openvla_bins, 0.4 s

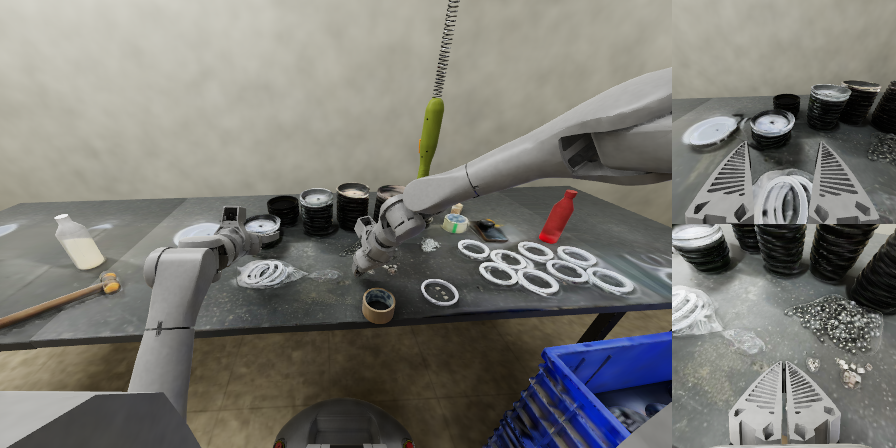R 71 160 802, -20 52 83, 91 -22 36, 3. L -252 34 790, 0 -9 100, 100 0 0, 118. Base. Camera 567, -1 -87 -50

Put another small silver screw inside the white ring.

141 120 107 127 128 129 0 128 128 128 128 128 128 252 128 128 128
